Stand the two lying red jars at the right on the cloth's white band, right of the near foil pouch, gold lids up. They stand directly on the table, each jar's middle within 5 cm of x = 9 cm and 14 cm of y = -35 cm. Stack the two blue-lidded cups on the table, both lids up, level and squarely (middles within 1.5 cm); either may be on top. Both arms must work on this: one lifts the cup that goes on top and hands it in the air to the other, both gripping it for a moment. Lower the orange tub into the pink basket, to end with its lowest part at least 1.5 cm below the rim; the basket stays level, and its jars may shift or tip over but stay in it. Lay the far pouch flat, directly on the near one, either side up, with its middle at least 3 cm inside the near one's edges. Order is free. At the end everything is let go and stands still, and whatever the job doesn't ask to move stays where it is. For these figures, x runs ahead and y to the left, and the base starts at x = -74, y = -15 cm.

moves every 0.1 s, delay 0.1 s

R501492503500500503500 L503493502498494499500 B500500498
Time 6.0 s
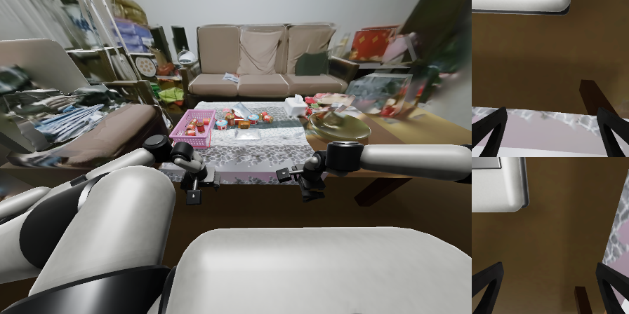C544 R561615320502600499501501600089e614526268 L467615321501600498400501497089e408556260

R499485506501500507500 L508486504496487497500
R503476509501501510500 L511478508495480496500e497474506
R502472509500501512500 L513473508494476496500e497467507
R504468513501502514500e498471479 L515466512494474495500
R504465514501502515500e496471479 L516466512494473494500
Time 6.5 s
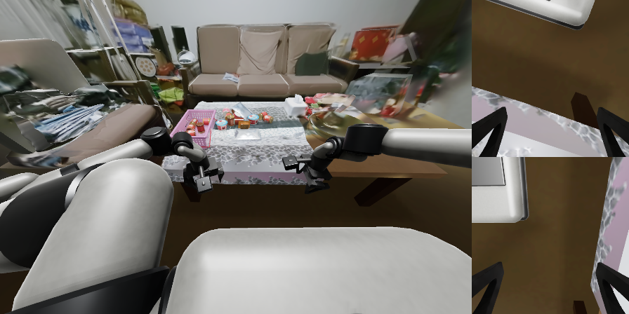C544 R560606324488599499501501600089e615520262 L471608323508599491405505470089e407549262

R508461519503503514500 L517469509493473494500e500474505
R505461518503502514500 L517468509493473494500e501472506
R504469512500502512500 L516465513494473494500
R504474510500502511500 L517465514494473494500
R501478508500501510500 L518468511494474494500e504480507
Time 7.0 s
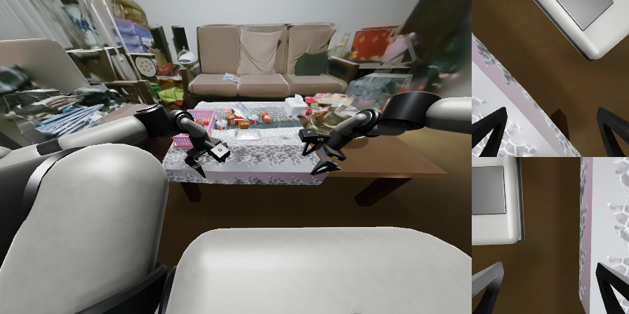C544 R562588332460592501504500600089e614510253 L479590329526596485436505423089e408537265

R502482506500501508500 L519469510494475494500e505477508
R501487504500500505500 L513471512496478496500
R501490502500500503500 L510475514498481496500
R499494501 L509484507498488496500
R499497500 L507489505499492498500e504486502
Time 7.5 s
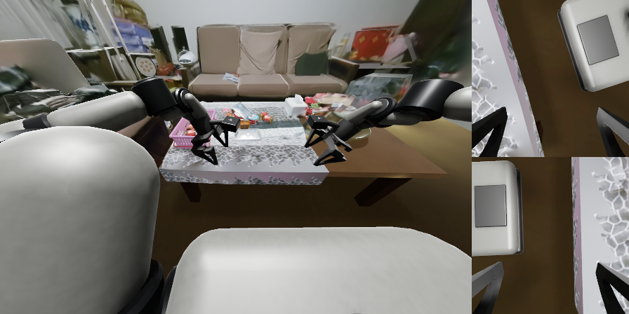C544 R563581335451587502504500600089e614509252 L487577333539591488470500405089e410531269

R499499499 L503494504500495499500e503487501
R498499499 L500496504
R498499499 L499498504
L500500502
L499500502
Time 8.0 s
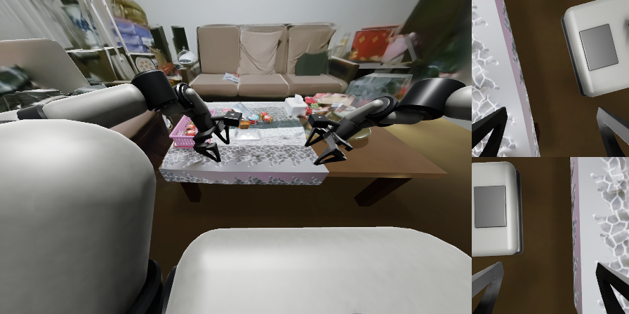C544 R563580335451587502505500600089e614508252 L488575333541591488474499403089e411528269

L499500503
hold
hold
hold
hold
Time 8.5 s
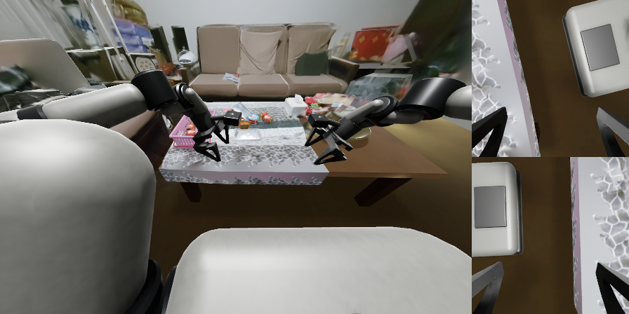C544 R563580335451587502505500600089e614508252 L488575334541591489475500403089e411528270

B505500501
B510499502
B515499503
B518498503
B519497503
B519497504
B519497504
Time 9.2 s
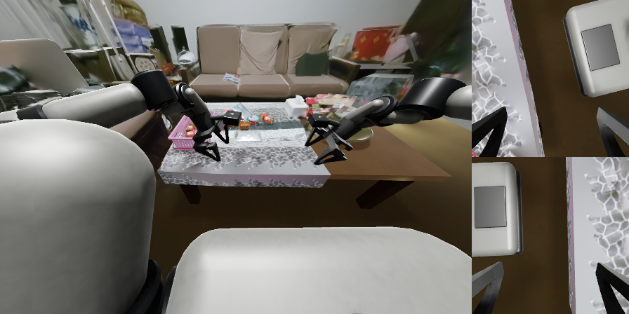C544 R562578335451587503505500600089e613506251 L487573334541591489475500403089e410526269

B519497504
B519497504
B519497504
B519497504
B519497505
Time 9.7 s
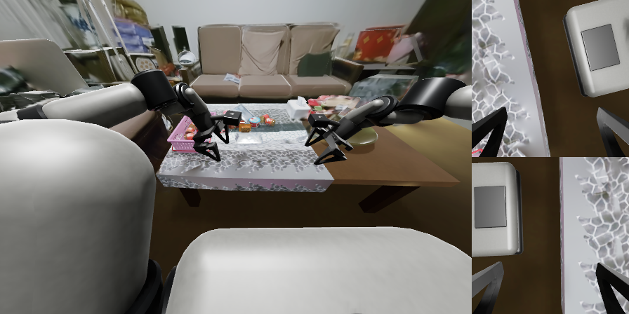C544 R565580334451587503505500600089e616508251 L490574334541591489475500403089e412527269

B519497505
B518497505
B518497505
B518497504
B519497504
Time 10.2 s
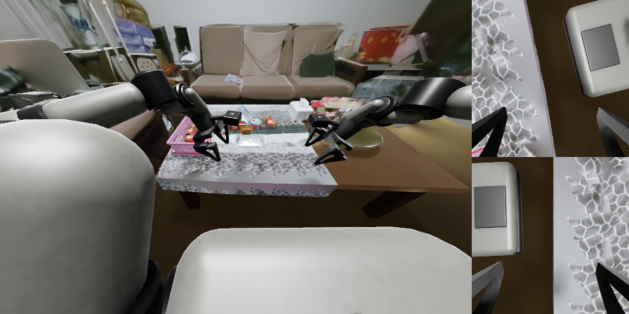C544 R562585336451587503505500600089e613514252 L487580335541591489475500403089e409533271

B519497504
B519496505
B519496505
B519497505
B519497504
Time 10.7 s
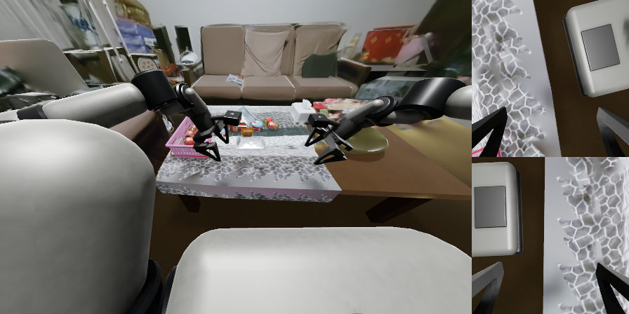C545 R562578335451587502504500600089e614506252 L487573334541591490476500403089e410526269

B519497504
B519497504
B519497505
B519497505
B519497505
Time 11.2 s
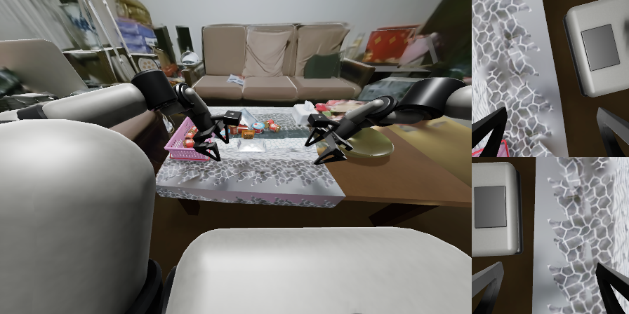C544 R565584339451587502503500600089e617513257 L490579337541591490476500403089e413532272

B519497504
B519497504
B519497504
B519497505
B519496505
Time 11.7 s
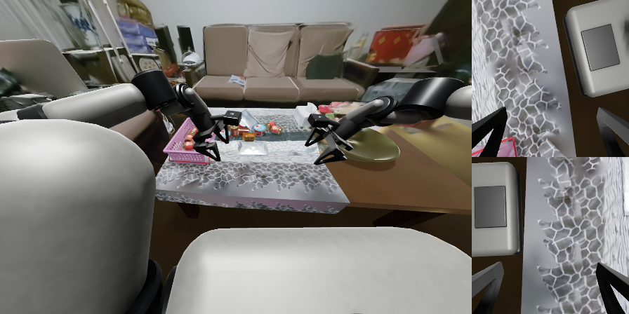C544 R564582333451587503505500600089e615510250 L489576333541591489475500403089e412529268

B519496505
B518496505
B518497504
B518497504
B519497505
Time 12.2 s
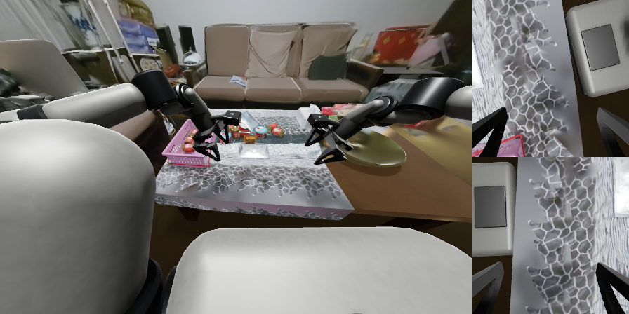C544 R563578336451587503505500600089e614507252 L488573335541591489475500403089e411526271

B519497505
B519497504
B519497504
B519497504
B519497505
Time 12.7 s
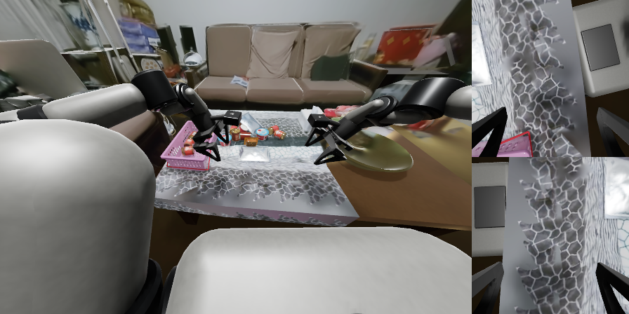C544 R565580333451587502504500600089e616509250 L490575332541591490476500403089e412528267

B519497505
B519497505
B519497504
B519497504
B519497505
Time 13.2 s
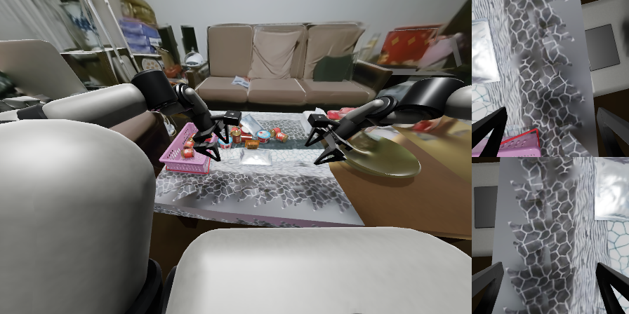C545 R566584332451587502504500600089e617512249 L491579331541591490476500403089e414532266

B519496505
B519496505
B518496504
B518497504
B518497504
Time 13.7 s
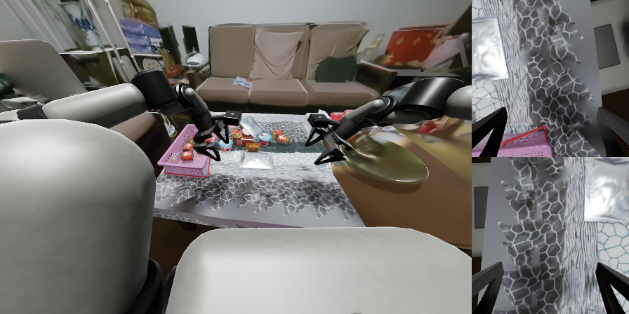C544 R563579335451587502504500600089e615508252 L488574333541591490476500403089e412527268

B519497504
B519497505
B519497505
B519497504
B519497504
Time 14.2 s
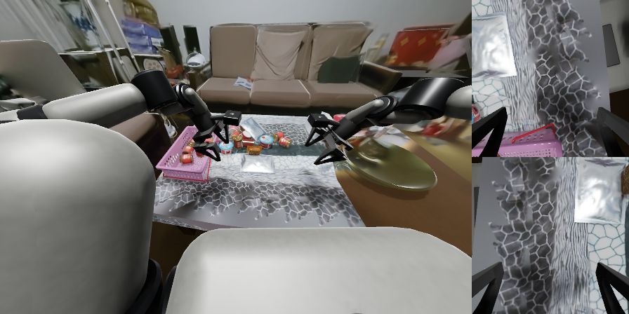C544 R564580331451587503505500600089e614509247 L489575331541591489475500403089e411528267

B519497505
B519497505
B519497505
B519497505
B519497504
